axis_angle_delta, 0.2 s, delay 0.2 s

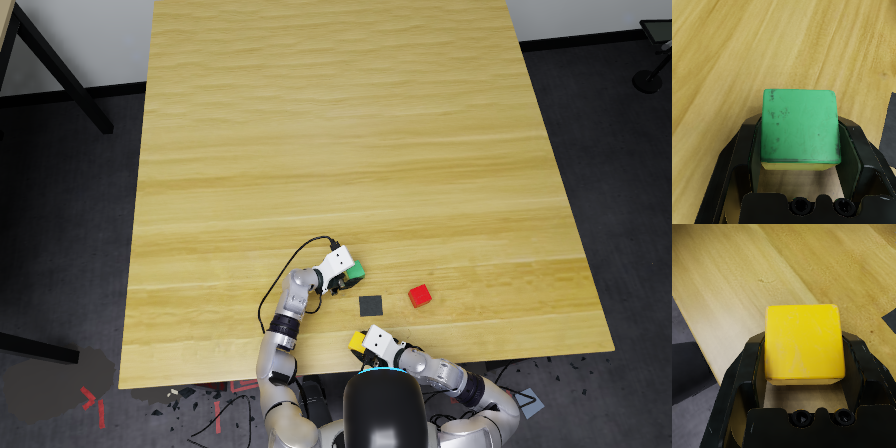R 211 18 24, 39 70 -60, 87 -49 0, 40. L 382 22 25, 31 -75 -58, -92 -39 1, 40. Camera 58 60 1086, 39 1 -92, -2 -100 -1

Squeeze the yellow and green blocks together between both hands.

right position: -0.1 0.1 2.7; rotation: 0.03 -0.73 0.68 0.6; gripper: 2.8
left position: -0.1 0.0 2.4; rotation: 0.49 0.75 -0.44 0.8; gripper: 2.9
